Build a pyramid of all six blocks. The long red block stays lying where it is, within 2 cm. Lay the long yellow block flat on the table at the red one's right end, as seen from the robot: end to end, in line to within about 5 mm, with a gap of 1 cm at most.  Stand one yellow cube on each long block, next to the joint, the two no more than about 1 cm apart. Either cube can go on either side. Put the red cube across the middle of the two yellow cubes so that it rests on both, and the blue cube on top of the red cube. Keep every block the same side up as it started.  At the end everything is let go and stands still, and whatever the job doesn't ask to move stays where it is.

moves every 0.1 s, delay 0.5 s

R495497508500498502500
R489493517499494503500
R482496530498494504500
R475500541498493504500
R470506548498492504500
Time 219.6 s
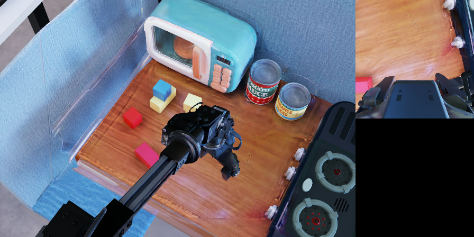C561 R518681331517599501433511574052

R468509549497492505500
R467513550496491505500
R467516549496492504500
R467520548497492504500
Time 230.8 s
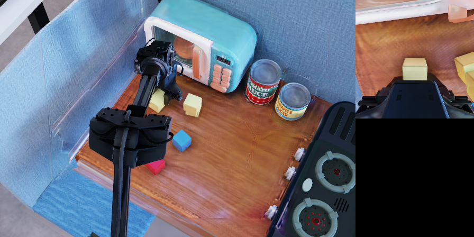C561 R491711383500600501420500560029

R500488499500496500490
R500476498500493500490
R506472487501482499490
R511469477502472498490
R512473464502469499490
R512478457502467499490
R513482452502466499490
R512485452502466499490
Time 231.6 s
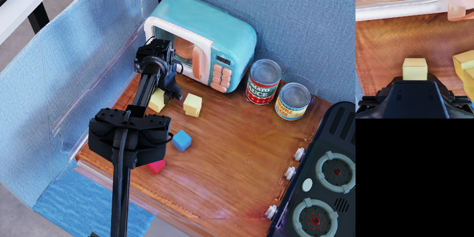C561 R491708381500600499416500554029

R512489450502466498490
R513491450502466498490
R513494451502466499490
R512497453502466499490
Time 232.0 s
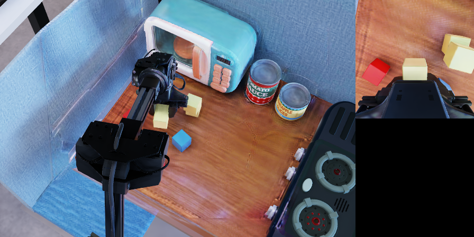C561 R492700365499600499400499507029

R509510467501477499490
R506522482500487499490
R504523492499493499490
R503521495
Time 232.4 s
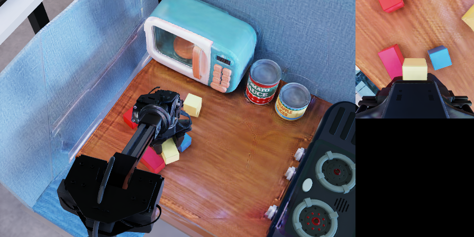C561 R495698345499600500410499456029

R503511498
R502504498
R503500499
R503500499
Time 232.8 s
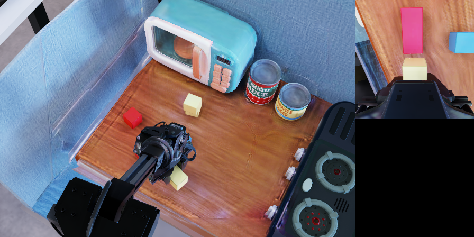C561 R497703334500600503427502432029

R503500499
R503500499
hold
hold
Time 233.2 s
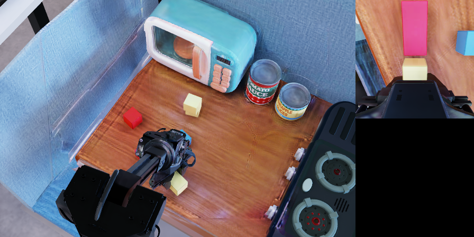C561 R497707333500600502427501432029

hold
hold
hold
R498503501500501501490
R495506502
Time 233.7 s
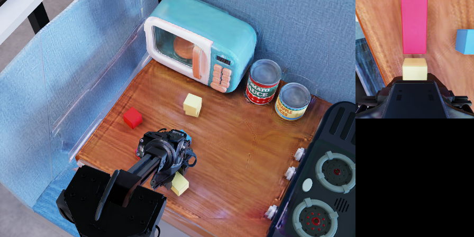C561 R497707333500600502428501431029

R494506503
R494506503
R495504504
R495505502
R497506502
R497504501
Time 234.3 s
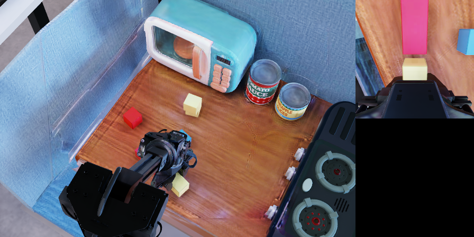C561 R497708333500600501428501431029

R497501501
R498501501
R497501501
R498501501
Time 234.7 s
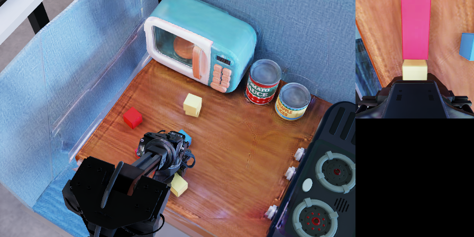C561 R497710334500600501429501430029

R497501501
R498501501
hold
R499500501501501500523
R499500501501501500523
R499500499500500501516
hold
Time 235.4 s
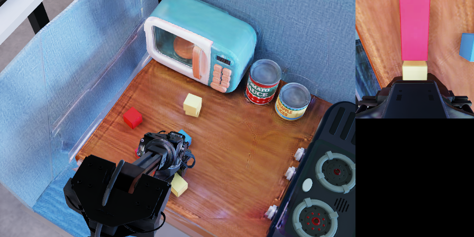C561 R497711334500600501428501430029

hold
hold
hold
R501487503501499500500
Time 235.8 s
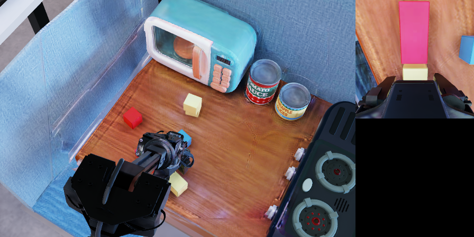C561 R496711334500600502428502431049

R501475506502498499500
R504465517502494499500
R507459527502491499500
R510467541502489499500
R511476551501487499500
R512488556500486500500
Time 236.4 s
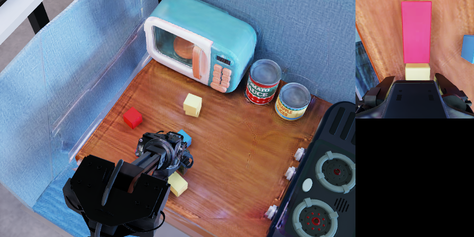C561 R495710334499600501427500431050

R512497556499486500500
R510504550499488500500
R508509544499489500500
R506511530498492500500
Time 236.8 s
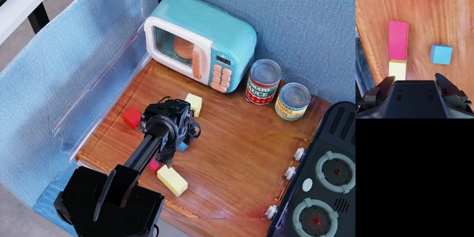C561 R500695345500600503436502423050

R503511520499494500500
R500506510499496500500
R499502503
hold
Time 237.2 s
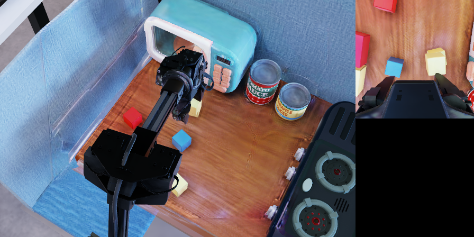C561 R506693367500600503451503413050

hold
hold
R499508500
R499517499
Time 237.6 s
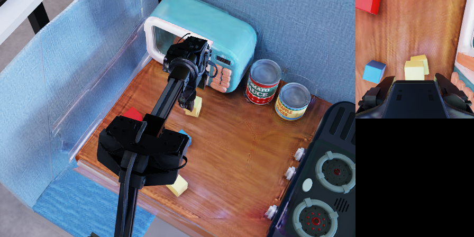C561 R507696373500600502456502410050

R499520499
R499519500
R500515500
R500510499
R500506499
R500503500
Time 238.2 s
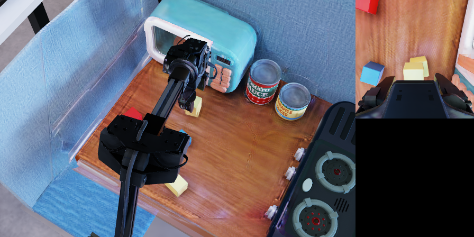C561 R507699374500600502456502410050

hold
hold
hold
hold
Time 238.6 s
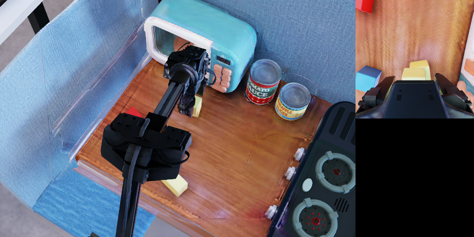C561 R507703374500600501456501410050

hold
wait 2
R500500500500500500466
R500500500500500500466
R500500500500500500479
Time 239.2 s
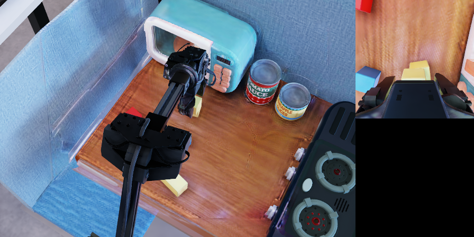C561 R507704374500600502456501410050

R500500499500500500488
R500500499500500500488
R500500500500500500488
R498490497500502500490
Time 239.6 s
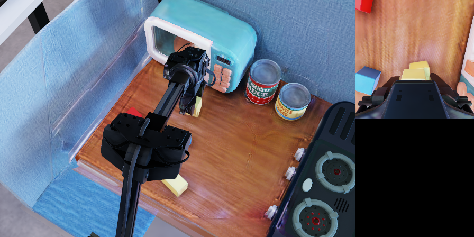C561 R507704374500600502456502410033

R496479494500505500490
R487482478500510499490
R480485465502513498490
R474491456502513499490
R472493453502514499490
R475495457502512499490
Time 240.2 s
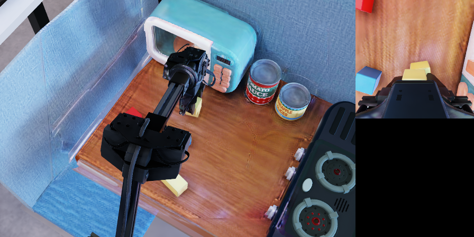C561 R507703373500600501456501410029

R478495463502510499490
R484496474502508499490
R490496483502506499490
R496497493501504499490
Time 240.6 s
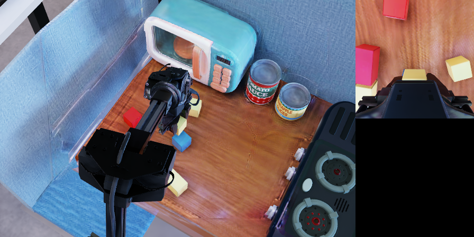C561 R497701358499600500440500420029

R500497499
R501497501
R501497501
R501497501
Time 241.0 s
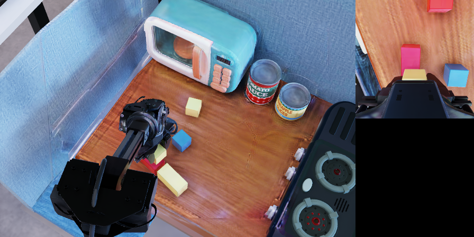C561 R488701344499600500430500429029

R501497501
R500497501
hold
hold
hold
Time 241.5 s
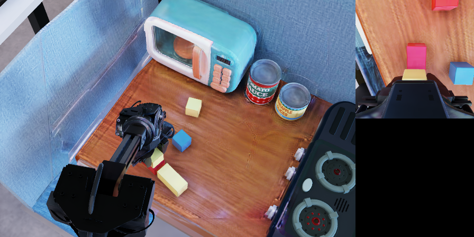C561 R487701343499600501428500430029

hold
R501503500
R502507499
R503508499
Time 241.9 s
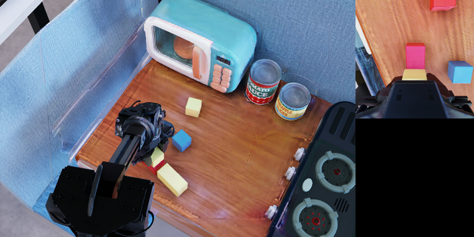C561 R487701343500600501428501431029

R503509498499499500490
R503507498
R501508498
R501509499
R501507499
R501505498
R501503498
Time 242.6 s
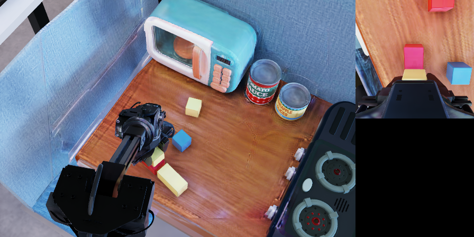C561 R487702343501600503428502431029

R501503498
R501503499
R501503499
R501503499
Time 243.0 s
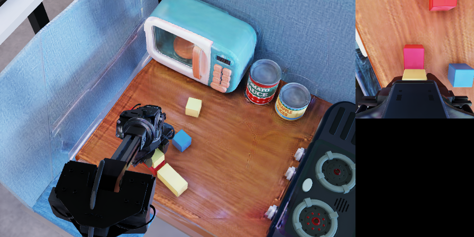C561 R487703343501600503428502431029

R501502499
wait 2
R500500500499500500523
R500500500499500500523
R500500499500500500516
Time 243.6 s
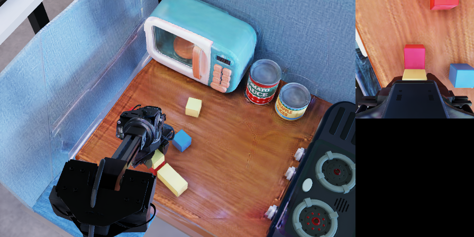C561 R487704343500600502428502431029

hold
hold
hold
hold
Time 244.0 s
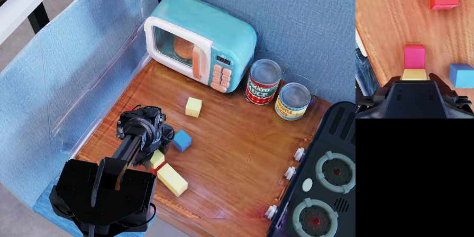C561 R488704343500600502428502431042

R500486502
R499472504502501501500
R504466511503512501500
R508465519503522500500
R518482533501532500500
R525497544500538501500
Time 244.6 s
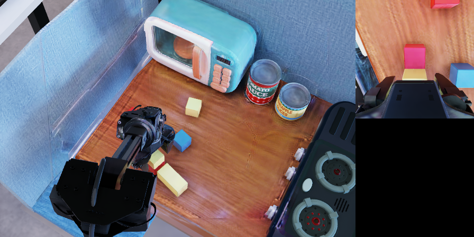C561 R488704343500600501428501431050

R530511549499541501500
R531518550498541502500
R527523544499536502500
R523528537499531502500
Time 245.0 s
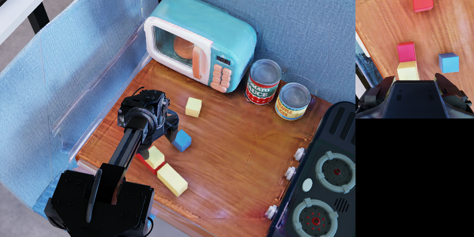C561 R490693347501600502416502446050

R513526524499521502500
R507522515500513502500
R502512507500508502500
R499504503501504501500
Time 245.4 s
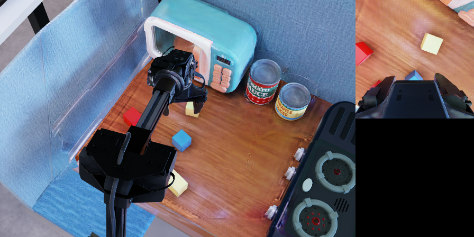C561 R503695367502600503400502500050

R499500502
R498499502
R498498502
R498499501
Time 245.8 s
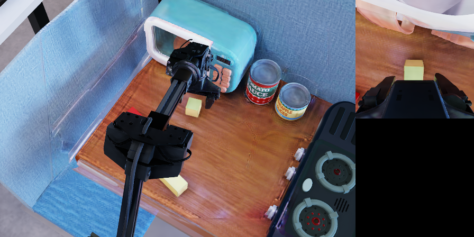C561 R509704376502600500403502525050

R498499501
hold
hold
R499508499499500501500
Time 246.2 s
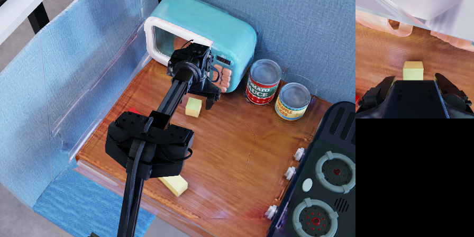C561 R509704376502600500404502527050

R498517498
R498521498
R499520498
R497516498
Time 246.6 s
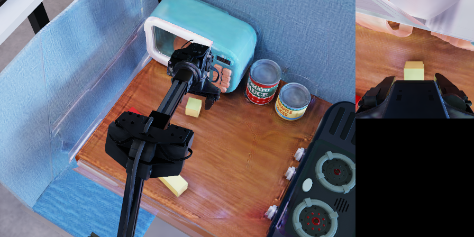C561 R509704376501600500404501528050

R495511500498498500500
R495507500
R498504500
R499502499
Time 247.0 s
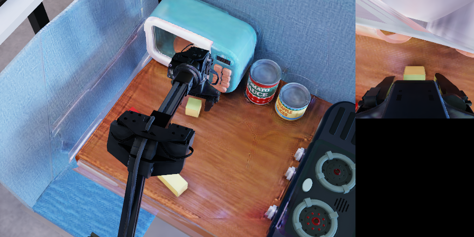C561 R509708377501600502404500528050

R498502499
R498502500
R499502500
R499502500
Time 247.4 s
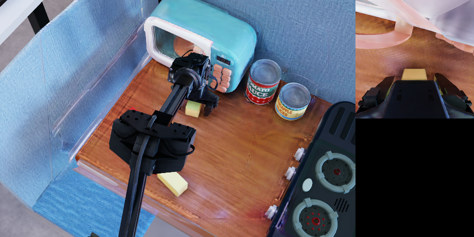C561 R509712376500600500404500528050

hold
hold
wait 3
R500500500500500500465
R500500499500500500465
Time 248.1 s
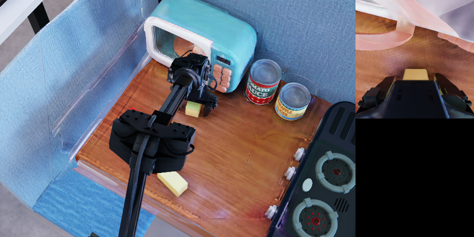C561 R508712376500600500404500528050

R500500500500500500478
R501500500501500500487
R500500500501500500487
R500499501500500500487
hold
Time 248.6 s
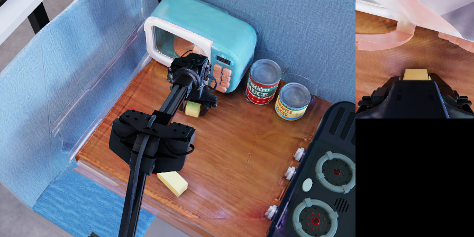C561 R508712376500600500404500528033

hold
R503490497500498500490
R506478496500496500490
R514472486501488500490
